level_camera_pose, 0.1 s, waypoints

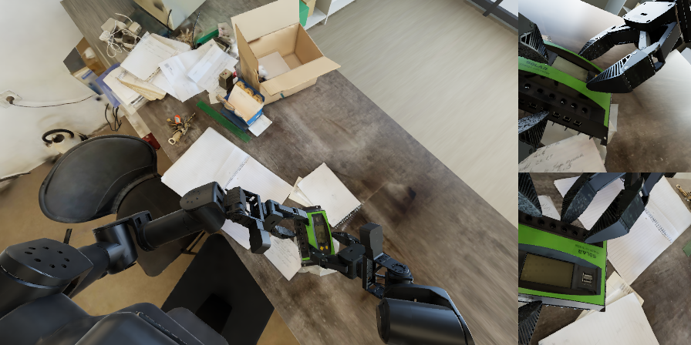R 184 712 9, -49 76 43, 86 36 35, 92. L 137 704 34, 80 55 -25, -59 63 -50, 59. Camera 813, 0 95 31, 100 0 0
R546678252451576543586536535092 L534676259580555475441563450059

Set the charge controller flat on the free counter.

R546678245447575540584537540089 L539673251582553478444564448057
